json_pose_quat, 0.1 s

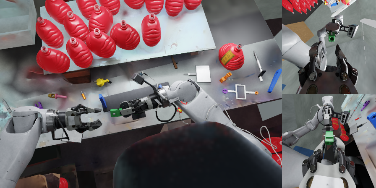R 379 50 224, -8 100 1, 47 4 -88, 26. L 378 135 239, -15 -98 -16, 86 -21 47, 38. Camera 163 35 1042, 31 -8 -95, -26 -97 0
{"right": {"position": [0.379, 0.050, 0.224], "rotation": [0.694, -0.676, -0.201, -0.146], "gripper": 0.026}, "left": {"position": [0.378, 0.135, 0.239], "rotation": [0.532, 0.682, 0.338, -0.372], "gripper": 0.038}}

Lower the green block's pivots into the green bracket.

{"right": {"position": [0.382, 0.044, 0.234], "rotation": [0.661, -0.711, -0.198, -0.134], "gripper": 0.000}, "left": {"position": [0.360, 0.161, 0.244], "rotation": [0.531, 0.681, 0.340, -0.372], "gripper": 0.039}}
